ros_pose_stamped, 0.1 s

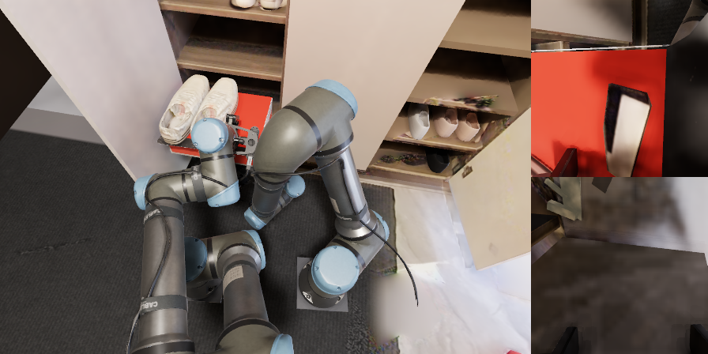R 411 175 318, 35 82 45, -92 40 0, 88. L 363 108 409, 55 -6 -83, -83 11 -55, 88. Camera -185 -16 1156, 50 2 -87, 7 -100 1
right_pose: {position: {x: 0.4110, y: 0.1753, z: 0.3180}, orientation: {x: -0.288, y: 0.439, z: 0.468, w: 0.711}}
right_gripper: {position: 0.0875}
left_pose: {position: {x: 0.3626, y: 0.1083, z: 0.4086}, orientation: {x: -0.633, y: 0.718, z: -0.214, w: 0.195}}
left_gripper: {position: 0.0876}

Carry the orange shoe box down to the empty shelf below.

right_pose: {position: {x: 0.4277, y: 0.1721, z: 0.3163}, orientation: {x: -0.288, y: 0.437, z: 0.469, w: 0.711}}
left_pose: {position: {x: 0.3787, y: 0.1051, z: 0.4021}, orientation: {x: -0.635, y: 0.719, z: -0.211, w: 0.190}}
left_gripper: {position: 0.0873}
